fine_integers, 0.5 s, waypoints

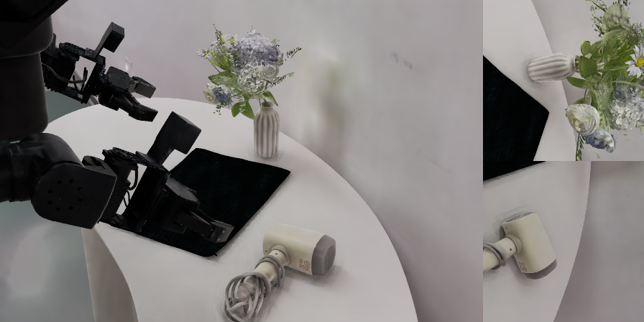R 256 -217 156, 81 14 -57, 15 -99 -3, 107. L 301 228 160, 86 -19 -48, -27 -96 -11, 94. Camera -63 -1020 736, 36 80 -48, 91 -41 0
25575,-21743,15601,-26985,-1812,-14031,10660,30081,22796,16043,26292,-4544,15725,9423

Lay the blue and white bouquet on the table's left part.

25575,-21743,15601,-26985,-1812,-14031,10660,43076,23944,16164,22822,-10891,18876,6442
